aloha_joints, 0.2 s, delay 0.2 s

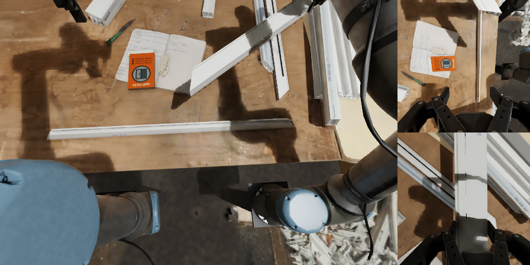R joints -86 -115 -67 -87 84 56, 685 -424 252, 3 -12 -99, -80 -60 5, 64. L joints -85 -95 -68 -114 92 95, 487 226 402, -14 -1 -99, -99 -1 14, 87. Camera 82 0 728, 28 -5 -96, -6 -100 3
[-1.476, -1.658, -1.191, -1.988, 1.600, 1.658, 0.99, -1.508, -2.006, -1.167, -1.522, 1.473, 0.980, 0.73]

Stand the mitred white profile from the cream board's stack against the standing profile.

[-1.476, -1.658, -1.191, -1.988, 1.600, 1.658, 1.00, -1.283, -1.961, -1.262, -1.512, 1.491, 1.414, 0.28]
